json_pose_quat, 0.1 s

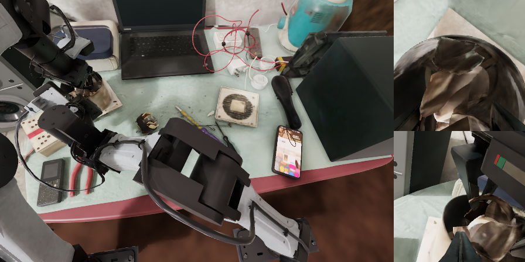R 422 281 115, 89 43 -15, 45 -84 30, 0. L 478 262 117, 29 -1 -96, -40 -91 -11, 56. Camera 73 5 533, 45 -12 -89, -14 -99 6
{"right": {"position": [0.422, 0.281, 0.115], "rotation": [0.047, -0.704, -0.279, -0.652], "gripper": 0.000}, "left": {"position": [0.478, 0.262, 0.117], "rotation": [0.026, -0.967, 0.209, -0.142], "gripper": 0.056}}

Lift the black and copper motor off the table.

{"right": {"position": [0.426, 0.277, 0.090], "rotation": [0.035, -0.715, -0.293, -0.633]}, "left": {"position": [0.480, 0.264, 0.134], "rotation": [0.026, -0.968, 0.209, -0.139], "gripper": 0.015}}
